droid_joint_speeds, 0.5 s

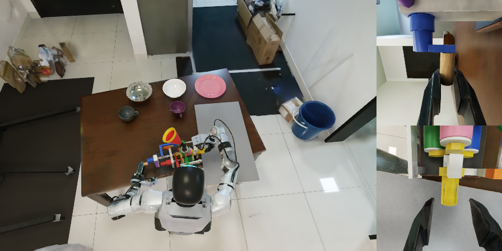R joints -82 -32 73 56 14 -2 85, 349 -76 115, -11 34 -93, 95 30 0, 49. L joints 9 57 -48 6 28 11 58, 243 261 79, 99 -11 -1, -1 2 -100, 16. Camera -181 -16 1235, 51 3 -86, 7 -100 0

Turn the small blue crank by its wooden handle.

[0.00, 0.00, 0.00, 0.00, 0.00, 0.00, 0.00, 0.39, 0.27, 0.22, 0.06, -0.47, -0.01, 0.21, 0.02, 0.94]
